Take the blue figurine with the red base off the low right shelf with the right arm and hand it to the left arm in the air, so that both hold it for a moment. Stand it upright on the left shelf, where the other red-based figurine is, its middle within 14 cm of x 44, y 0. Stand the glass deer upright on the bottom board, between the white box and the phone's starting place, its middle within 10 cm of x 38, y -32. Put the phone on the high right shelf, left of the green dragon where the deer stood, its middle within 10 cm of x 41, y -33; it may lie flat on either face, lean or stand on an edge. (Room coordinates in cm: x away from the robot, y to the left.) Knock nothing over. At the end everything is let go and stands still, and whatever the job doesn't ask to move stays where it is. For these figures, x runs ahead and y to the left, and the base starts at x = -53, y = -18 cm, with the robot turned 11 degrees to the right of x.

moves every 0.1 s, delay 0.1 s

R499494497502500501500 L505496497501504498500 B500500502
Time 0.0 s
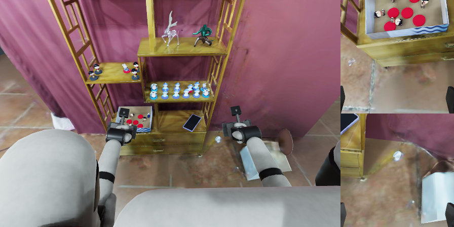C544 R586655385517566574597475500089e574604266 L438657380484568572598521501089e452603263

R499490493502499503500 L510492495503508496500
R498483487504499505489 L516488490504513494495
R503482482504500505489 L520488486504516492495
R500479479505499506484 L520485484505517492493
R497477478506498508491 L519484485505516492500
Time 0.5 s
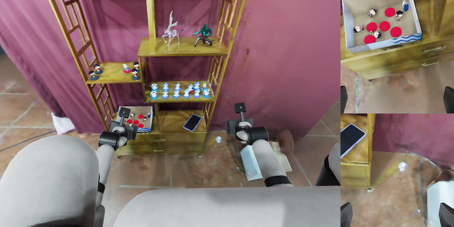C544 R584643380511559580599483499073e575606259 L446649377509562578597511481083e446603256

R500488485503499505495e497506481 L512493490502510496500
R499490486502499504491e496505483 L512493491502510496500
R497485485503499505491 L516489490504512494500
R499483487504499504495 L512490490504511495500
R498486486504499505492 L515491489503512494493
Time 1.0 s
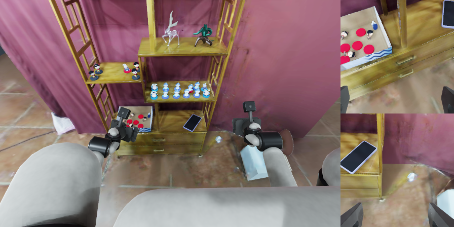C544 R584632374505551586600492499058e574608248 L452643372529555578592505462081e440602248

R497482484505499506492 L519486487504515492493
R498483485504499505491 L517485489504514493494
R497488489503499504500 L513490490503511495500
R499497493 L508496494502506497500
R500502497 L504499497
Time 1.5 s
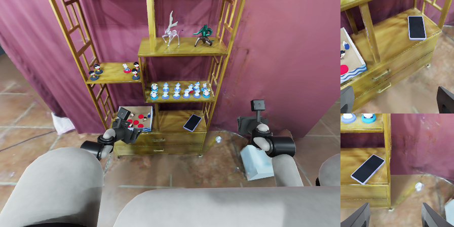C544 R583624369501545589600498500046e573609242 L459638368549546574583499445073e437600245

R500503499 L502501499
R500503499
R501503499
R501503499
R501503499
R500502499
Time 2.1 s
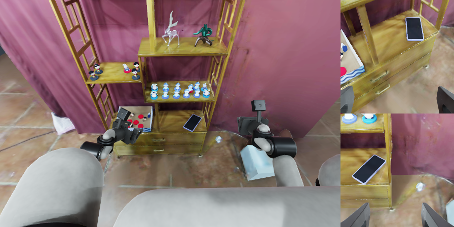C544 R583624368501545589600499500046e572609242 L459638368550546574583499445073e436600245

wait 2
B504503500
B508506501
B512509501
B514512502
B515512502
B515513502
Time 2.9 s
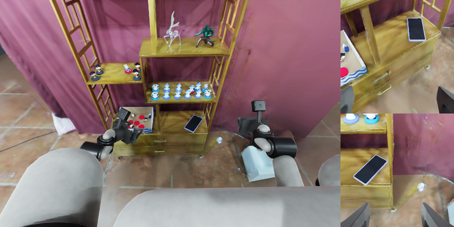C544 R586624373500546589600499501046e576609246 L462637372549546574584499445073e440600248

B515512502
B516512502
B516512502
B516512502
B515513502
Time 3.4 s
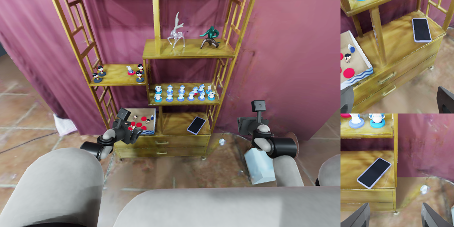C544 R585625375500546589600499501046e575610248 L462638374549546574583499445073e439601250

B515513502
B515513502
B515512502
B516512502
B516512502
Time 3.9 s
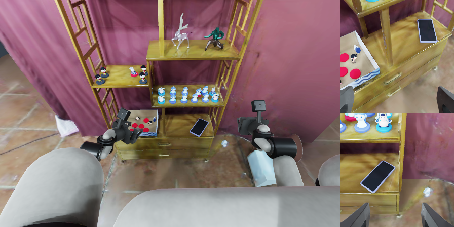C544 R584624373500546589600499500046e574609247 L461637372549546574583499445073e438600248

B516512502
B515512502
B515512502
B515512502
B515512502
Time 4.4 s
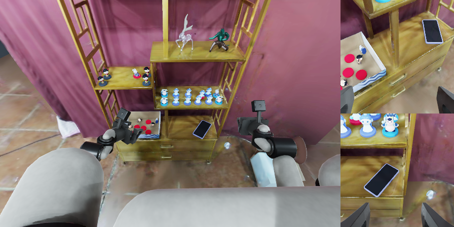C544 R582626373500546589600499500046e572611246 L458639372550546574583499445073e436602248

B515512502
B515513502
B516513502
B516513502
B516512502
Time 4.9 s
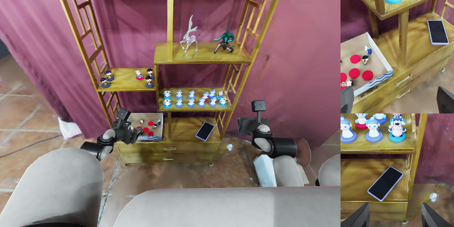C544 R584624371500546589600499500046e574609245 L460637371550546574583499445073e438600247

B516512502
B515512502
B515512502
B515512502
B515512502
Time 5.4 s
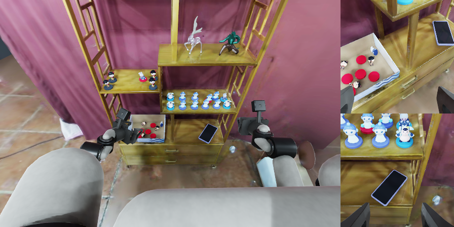C545 R586625370500546589600499500046e576610244 L463638370550546574583499445073e440601246

B516512502
B516512502
B516512502
B515512502
B515513502
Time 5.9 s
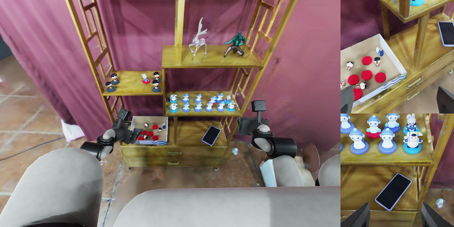C545 R584627371500546589600499501046e574612244 L461640370549546574583499445073e438603246

B515513502
B515513502
B516512502
B516512502
B516512502
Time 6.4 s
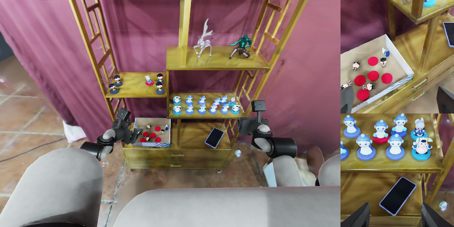C545 R582626371500546589600499501046e572611244 L458640370549546574584499445073e436602246

B515512502
B515512502
B515512502
B515512502
B516512502
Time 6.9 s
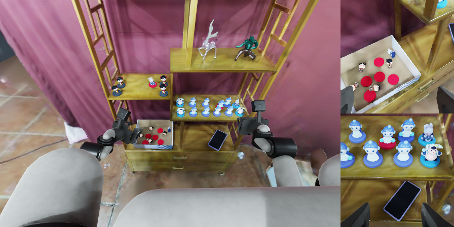C544 R584625372500546589600499500046e573610245 L460638371550546574583499444073e437601248

B516512502
B516512502
B515513502
B515513502
B515513502
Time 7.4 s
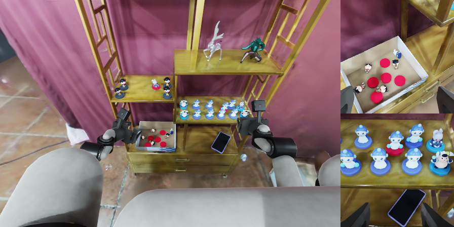C545 R586626369501546589600499499046e574611242 L462639370550546573583499444073e438602246

B515512502
B512509502
B508506501
B504503500
hold
